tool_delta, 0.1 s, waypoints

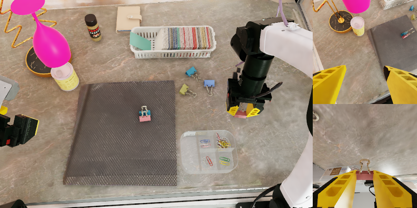R 226 640 297, -2 94 -33, 99 -2 -13, 31. L -328 537 239, 22 82 53, 93 -1 -37, 80. Camera 703, -1 89 45, 100 1 0

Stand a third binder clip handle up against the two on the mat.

R484447468478541487494 L499500500500500500501
